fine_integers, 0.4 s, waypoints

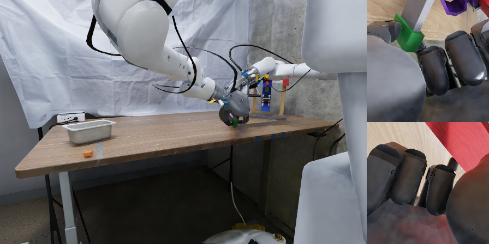R 406 -63 109, -17 5 -98, -55 -83 5, 49, tips -75 -136 221, -74 -198 222, -31 -144 124, -10 -148 122, 4 -150 111. L 307 14 68, 67 -39 -63, -30 -92 25, 13, tips -47 149 222, -46 172 223, -23 143 133, -3 147 129, 11 154 117. Camera -321 512 228, 90 -39 -20, -40 -92 0
40575,-6326,10905,29933,-9096,-2756,4946,-7480,-13629,22077,-7445,-19812,22175,-3133,-14370,12400,-988,-14790,12167,430,-14975,11063,30657,1371,6761,25366,-2530,11096,1307,-4673,14937,22218,-4607,17235,22328,-2264,14299,13292,-345,14685,12903,1066,15414,11715

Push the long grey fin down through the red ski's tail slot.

40575,-6328,10912,29918,-9095,-2754,390,-7495,-13603,22079,-7430,-19776,22175,-3132,-14368,12403,-988,-14790,12166,430,-14976,11063,30101,1121,7128,23960,-5506,13026,0,-4676,14931,22223,-4603,17228,22324,-2267,14303,13283,-346,14685,12902,1065,15415,11715
